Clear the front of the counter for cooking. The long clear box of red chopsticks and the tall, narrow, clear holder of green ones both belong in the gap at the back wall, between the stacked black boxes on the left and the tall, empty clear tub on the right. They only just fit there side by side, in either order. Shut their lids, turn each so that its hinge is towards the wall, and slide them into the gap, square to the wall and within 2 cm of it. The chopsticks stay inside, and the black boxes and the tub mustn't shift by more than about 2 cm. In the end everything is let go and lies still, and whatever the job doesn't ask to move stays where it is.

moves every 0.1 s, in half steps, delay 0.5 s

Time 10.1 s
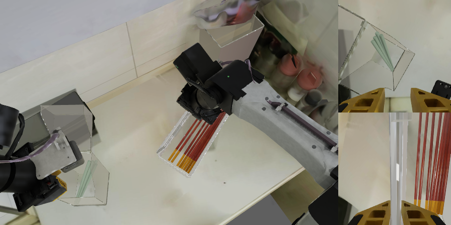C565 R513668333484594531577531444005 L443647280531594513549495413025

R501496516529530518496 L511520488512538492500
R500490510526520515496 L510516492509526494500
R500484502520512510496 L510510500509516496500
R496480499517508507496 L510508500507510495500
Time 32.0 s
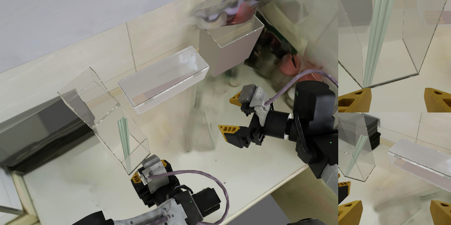C565 R531654322418541540543498590070 L481694299452544576585501553052

R503518486494502499500 L496498499
R503518486494502499500 L496498499
R502516488 L496498499
R502510492
R501508496
R501506496
R501506496
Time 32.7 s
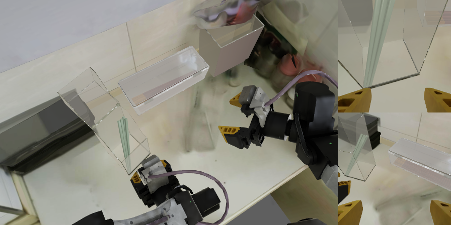C565 R531655321418541540543499590070 L481694299452544576585502553052

R501506496
R501506496
R501506496
R500504498
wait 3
L507488503489492492482
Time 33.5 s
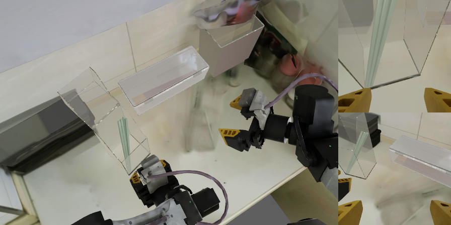C565 R531657320418542540543499590070 L481694299452544576585502553052

L515476505481486484482
L531452508475478469491
L538440505471474460500
L527424487473474460500
L519414473477474461500
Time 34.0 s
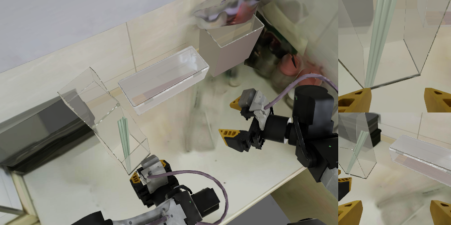C565 R531657320418542540544500590070 L480693299451544575585504553048

L502416470486478467500
L488422475493482472500
L461430492499484484500
L445432510506486491500
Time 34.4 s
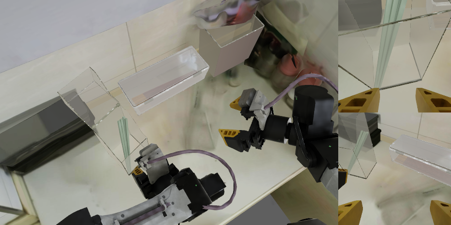C565 R531657320418542540544500590070 L481684300446556563579509560035

L450446517507488495500
L459456514508490500500
L480478508504496501500
L497490507
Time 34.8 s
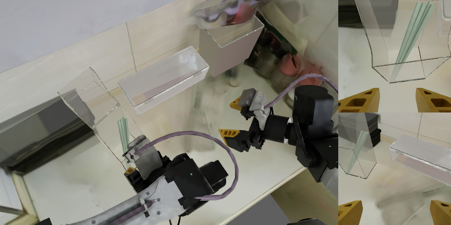C565 R531657320418542540544500590070 L477669295446565553574507567035

L505496505
L507498503
L507498503
L506498503
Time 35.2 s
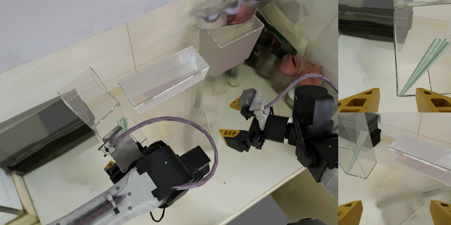C565 R531657320418542540544500590070 L468660297443565551569505572035

L506498503
L507498503
L507498503
L506498503
L507498503
L507498503
L507498503
L507498503
L507498503
L506498503
L506498503
L506498503
L506498503
L506498503
L506498503
L506498503
L506500503
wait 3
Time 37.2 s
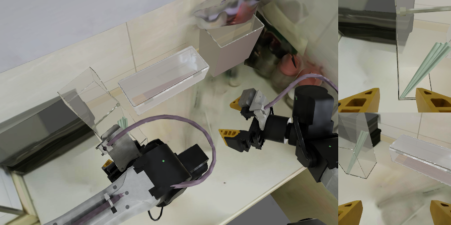C565 R531657320418542540544500590070 L467660297443564551569505572035

hold
R477492506490496508524 L490522510
R453484511480490519524 L476542520502498502500
R435482520469486525512 L459554525
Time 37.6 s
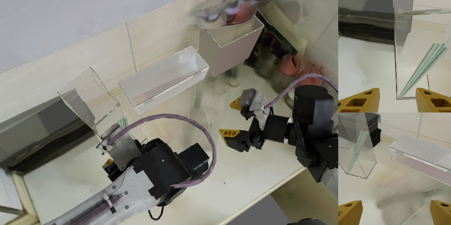C565 R531657320418542540544500590070 L468659298443564551569503572035

R424472522462484529500 L449550523497500507500
R422466524461484531500 L451538521497502507500
R423466520459484533500 L454530518495504507500
R424468516455484532500 L466518506495504507466
R424468514453482532500 L478508496495504507466
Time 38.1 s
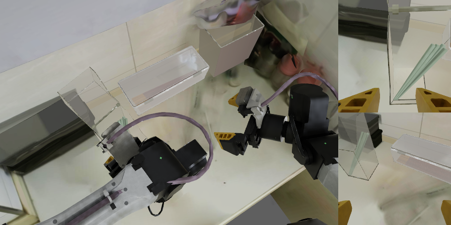C565 R529658321417542536543508590093 L467663301444565552568501573035

R424468516452482529500 L487502493497504504488
R426470516452480527500 L489504492
R426470514450480527500 L490504490
R428470513450478525500 L488504489
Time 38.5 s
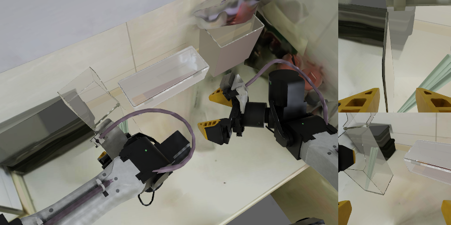C565 R518658326409536523535531589093 L461670306443564551567501574024

R429472511447476522500 L493494493497510504499
R431474511447476520500 L497482493497516504499
R433474511448476518500 L507482497496530501499
R441478511448478514500 L510484500498536500499
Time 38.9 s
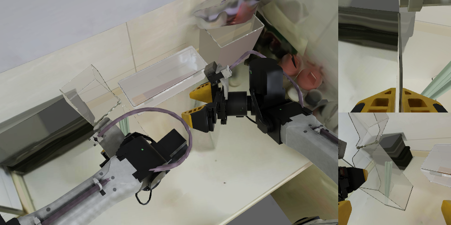C565 R507656329404526510523554581093 L460670306443564551568502573002

R456482506458482508500 L505486497497532504499
R462484505462484505500 L499488494496526509499
R464480507470484506500 L499492496498520508499
R464480509477486506500 L498492498501516504499
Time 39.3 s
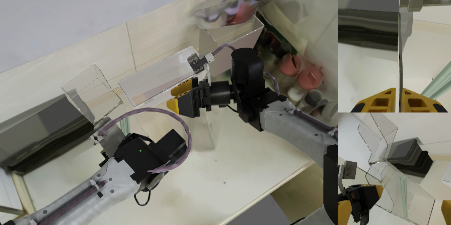C565 R497654333401515496508572568093 L461670306446565553572503570002

R468488506477488504500 L498490498502514502499
R473490505481488502500 L496490497502510502499
R475488505483490503500 L495490495504506503499
R474488507485490503500 L493492495
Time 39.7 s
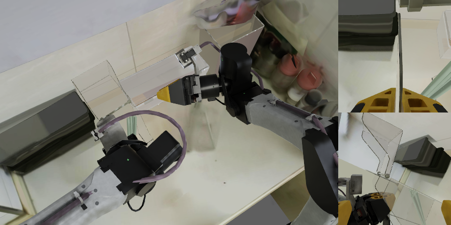C565 R491652335401508487500585553093 L463668307455566560581503558002

R472488507485490503500 L493492495
R475490505487490502500 L493490495
R479494502492492500500 L495490495
R484494501498494502500 L494488497507500497499
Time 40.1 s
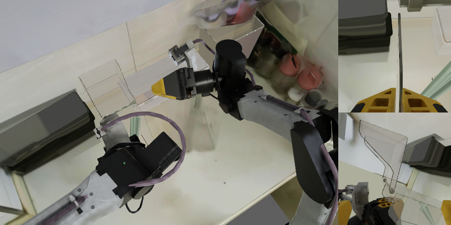C565 R488651336402504483497590543093 L463668308458566562585505553002

R486494499 L494488497507500497499
R485494501504496503500 L495490495
R485496501504494503500 L493490495
R486496499504494503500 L493490495
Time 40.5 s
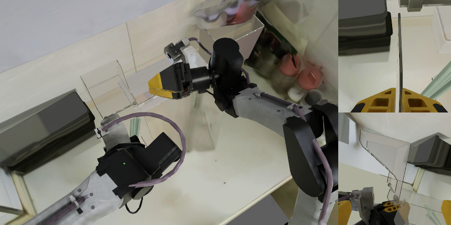C565 R486650337402502480495593536093 L463669308458566562585506552002

R485496501504496503500 L493490495
R485496501504496503500 L493490495
R485496501 L494490497
R485498501 L494490497
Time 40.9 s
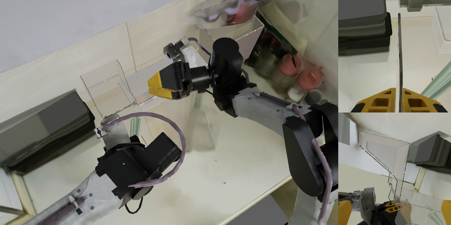C565 R485650337402502480495594534093 L463669308458566562586506551002

R485498501504496501500 L494490497
R485498501504496501500 L494490497
R490496500504496501500 L494492497
R492496500506498503500 L494492497
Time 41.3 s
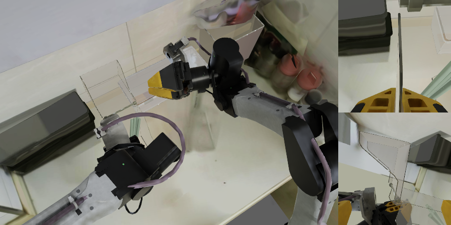C565 R485650337402501480494594534093 L463668308458566562586506551002

R492496500506498503500 L496494497
R492498500 L496496497
R492502500 L496496497
R492502500 L496496499
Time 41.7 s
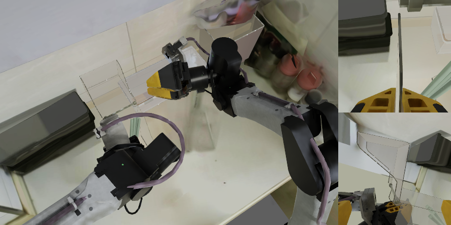C565 R485650337402501479494594533093 L463668308459566563586505551002

R492502500 L496496499
R492502500 L496496499
R492502500 L496496499
R494500501 L496496499
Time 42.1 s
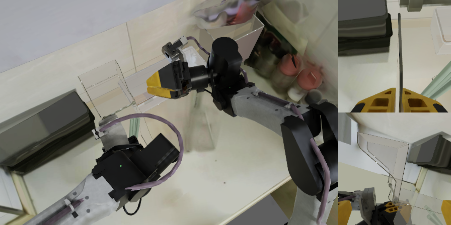C565 R485649337402501479493594534093 L463668307459566563586504551002

R496496501 L496496499
R498494502 L498496500
R500496502 L498496500
hold
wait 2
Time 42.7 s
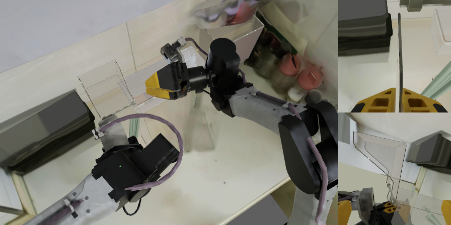C565 R484650337402501478493594534093 L463668307459566563586504551002

R475502493498500498500 L498502502
R452502487494498497500 L499506504506498501499
R432502483 L499512504506498499499
R427504488498498498500 L500516502506500499499
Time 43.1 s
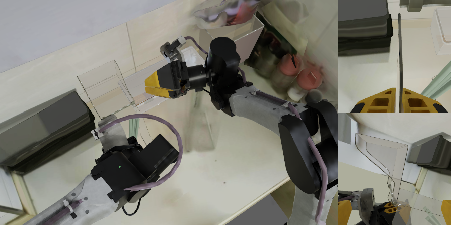C565 R484650337402501478493593535093 L463668307459566563586504551002

R428504494500500498500 L498510500
R429504497504502501500 L498504498
R445498498506502501500
R461492501
R483468505506506501500
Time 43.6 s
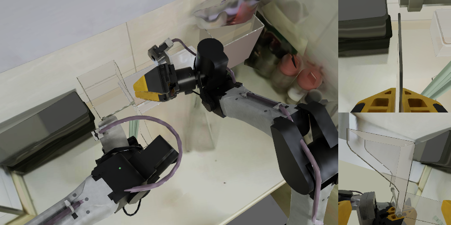C565 R476649333404501473492594534093 L463669308459564565585502552002

R495444505509506504500
R502442500517506507500
R505436495524504511500
R511446484534502513500 L500500500500500500529
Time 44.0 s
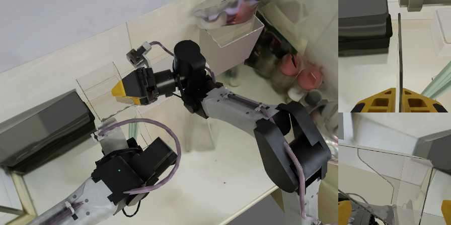C565 R465649331405501470491594533093 L462670308459563566585501552002

R515452474542500514500 L500500500500500500529
R519456467552498518500 L500502498498500500518
R520464461557496519500 L505510497
R522470461559496520500 L519494483491500502500
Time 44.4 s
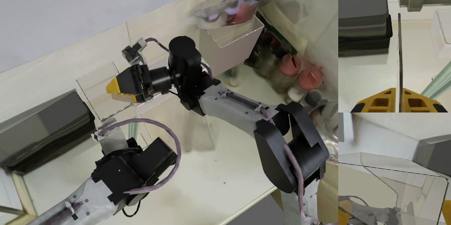C565 R463647331405502470491593535093 L462670308459563566585501552002

R522472461559496522500 L532476470491500506500
R522472459557496521500 L550456465
R522476461557496521500 L558454464
R520478461555496521500 L552474465
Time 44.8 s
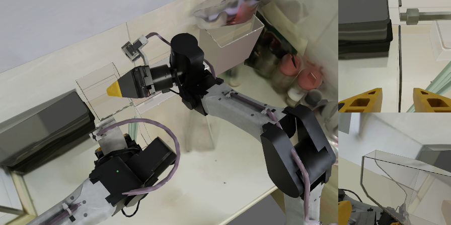C565 R464643329405501470486585550093 L462668308459561567585500553030

R519478463555496521500 L549492467499496494500
R522480461555496521500 L548514462497496495500
R526482458555496521500 L551524457496496497500
R527482456555496521500 L545546470498496500523
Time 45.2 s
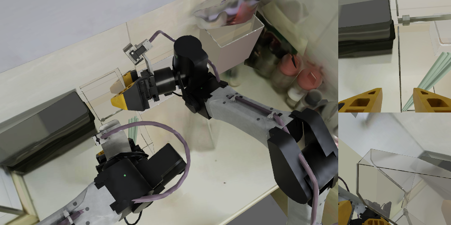C565 R466641326405501469478568570093 L465661302457562566586505551030

R527484456555496521500 L538564485500494502523
R529484455552498518500 L529584495503494507510
R531484453546500517500 L529602497504494511500
R529482457536500513500 L523598496502496513500
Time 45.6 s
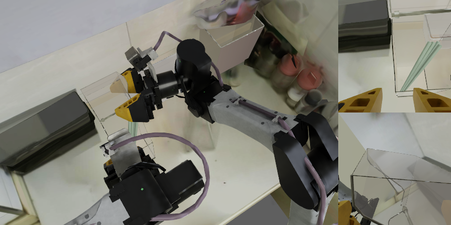C565 R467640323405501468472546584093 L471657295458561567586504551030

R528484459527502509500 L519598496504496513500
R528486459519504508500 L519598498506498513500
R528490461513506505500 L519606496507498516500
R535490464507504503500 L518610493507498516500
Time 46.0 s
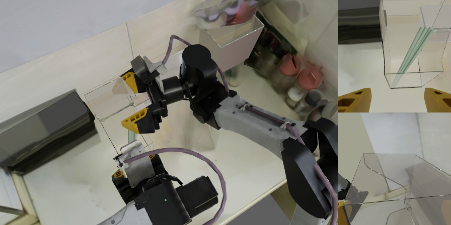C565 R470639318406501467468522592093 L477663293458559569586501552052

R545490468506502501500 L514608492508498514500
R564492486502502500500 L507590495506498509500
R578494505498502498500 L498572498502498509500
R586500517497504495500 L486546511499498506500
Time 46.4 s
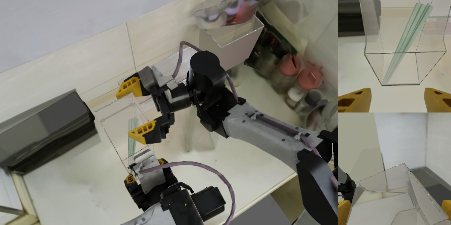C565 R474638312406500466466509594093 L481676294455553572585501552052

R584504516497506495500 L473534523495498507500
R579516511501518494500 L472528517492498511500
R577528511502532490500 L474520509489498514500
R579538513505542487500 L485516501490500510500
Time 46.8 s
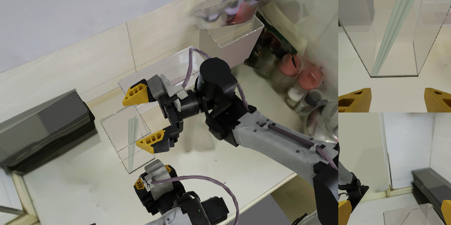C565 R479636308406500466466506594093 L485688294454547575585499553052

R581542522511550484500 L490518498490500508500
R559532520512538488500 L488518498490500508500
R561534520513538484500 L490518498491500506500
R572544520508542479500 L488518498491500506500
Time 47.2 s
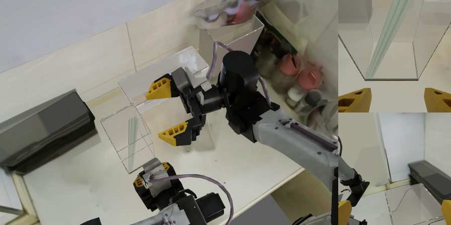C565 R491638312404503471472513595093 L484691297454546576585497553052

R560536516509534483500 L488518498491500506500
R564534516514536482500 L489516496491498506500
R573546514508538477500 L488514498491498506500
R565542512506532481500 L490514498493498505500
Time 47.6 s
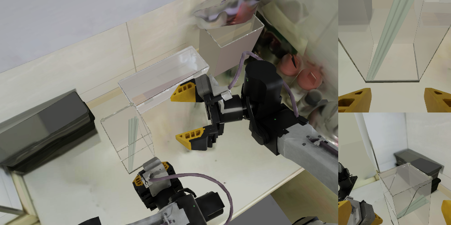C565 R501642314401511489491513599093 L483691297454546576585498553052

R564536514510532480500 L490514498493498505500
R565538512507532477500 L490514498493498505500
R561538510506528479500 L490514498493498505500
R555532511508526481500 L490514498493498505500
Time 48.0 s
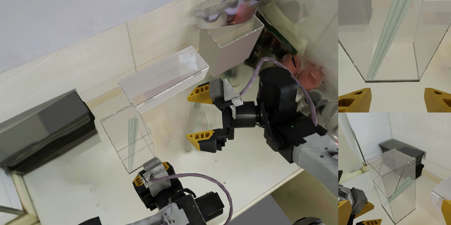C565 R510647316402520506508512599093 L483692297454546576585498552052

R551534508505524483500 L492514498493498505500
R548532503503522484500 L493514497493498505500
R542528502503518486500 L494514497493500503500
R538528501500516488500 L496514497494500501500
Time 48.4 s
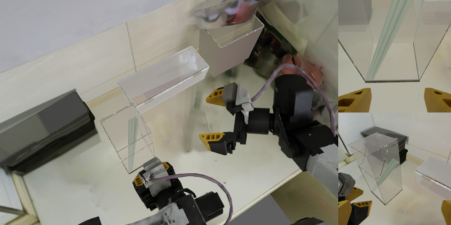C565 R518651318407530521524509597093 L483692297454546576585498552052

R529526497500512492500 L496514497493500503500
R529524497500512492500 L496514497493500503500
R529524495498512491500 L499514496
R533524496498512491500 L499514496
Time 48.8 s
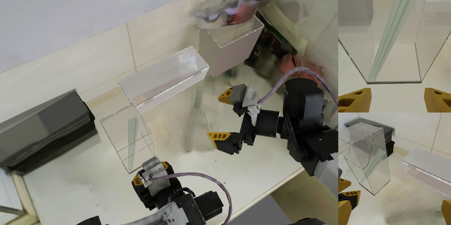C565 R524653320412535531534504594093 L483692297453545576585500553052

R533522498500512492500 L498514498
R527520497499510494500 L498514498
R520518494499508494500 L499514496
R516518493499506496500 L499514496
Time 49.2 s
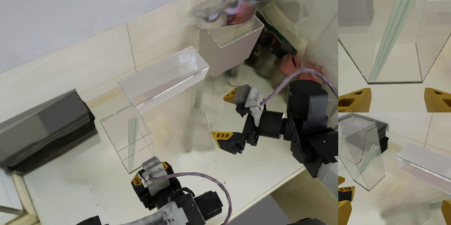C565 R527654320414538535538502592093 L482692297453545576585500553052

R516518493499506496500 L498514498
R514518490498504498500 L498514498
R514518490 L499514496
R514518490 L499514496
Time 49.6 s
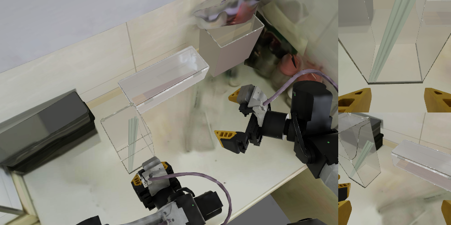C565 R530655321417540538542501591093 L482692297453545576585501553052

R514518490 L499514496
R514518490 L498514498
R509512494 L498514498
R505506495 L499514496
R502504498 L499514496
R502504498 L499514496
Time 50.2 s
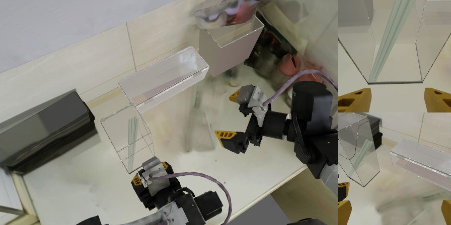C565 R530655321417541539542500591093 L482692297453545576585501553052

R502504498 L498514498
R502504498 L498514498
R502504498 L499514496
R502504498 L499514496
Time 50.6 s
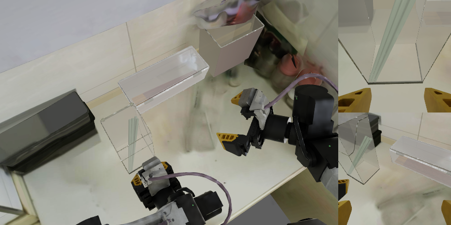C565 R531657320418541539543500590093 L482692297453545576585501553052

L498514498
L498514498
L499514496
L499514496
L499514496
L498514498
L498514498
L499514496
L490520510495498503500
L481526523497498506500
L473526534498498508500
L469520535500502512500
L468514541497504514500
L463508546495504513500
L461502554494504511500
L461498556492506511500
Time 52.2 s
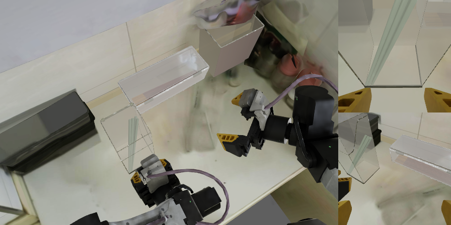C565 R532657320418541540544500590093 L481693300453546575584498554052

L463494556492506511500
L463496554490508510500
L463498554490508508500
L463498554490508508500
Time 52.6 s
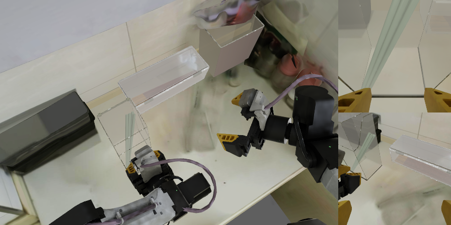C565 R532657320418541540544500590093 L476696307452544575584498555052

L465504552488508510500
L465508552488508510500
L472510552489508506500
L476512548489510506500
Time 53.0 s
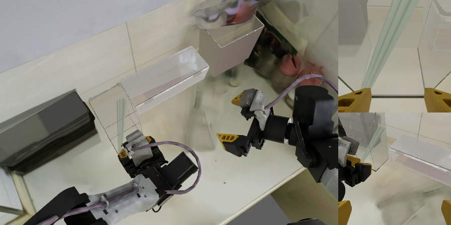C565 R532657320418541540544500590093 L470696318451543576583498555052

L487512544491510504500
L494510542491508502500
L497514538491508502500
L496514542494508501500
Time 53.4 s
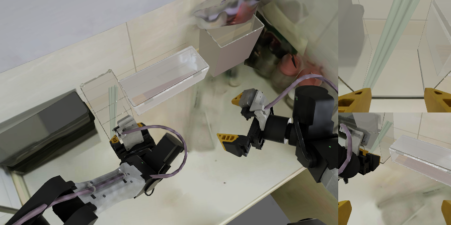C565 R532657320418541540544500590093 L464695328451543576583499555052

L502514533496506499500
L506514523496506499500
L504512519
L504510519
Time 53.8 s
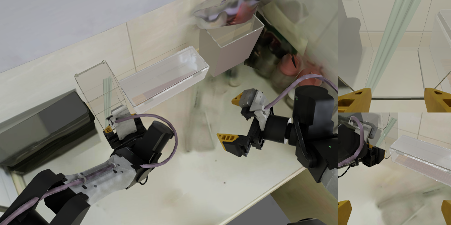C565 R532657320418541540544500590093 L459694334451543576584501554052

L516510491498500500500
L529510465
L535508456
L547500448505502495533
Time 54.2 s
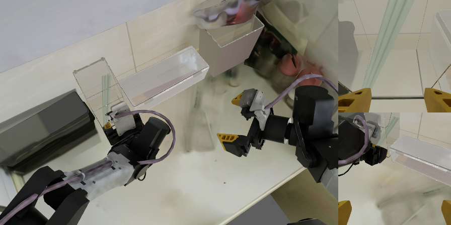C565 R532657320418541540544500590093 L459694336452544576585502552052

L544496441505500495533
L544468439507498493516
L549436446512496488500
L553412445517496485500
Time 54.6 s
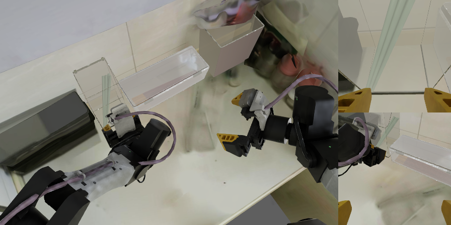C565 R532657320418541540544500590093 L459696333451545575585506552052

L562402445522494482500
L556412454522494482500
L548428464522494480500
L534452484518494481500
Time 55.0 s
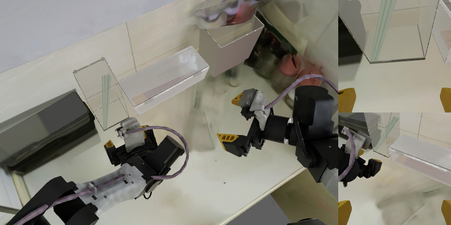C565 R532657320418541540544500590093 L465696322450546573585512550084

L523468496516496483500
L520476504513498484500
L518478503510500490500
L518480501508500491500
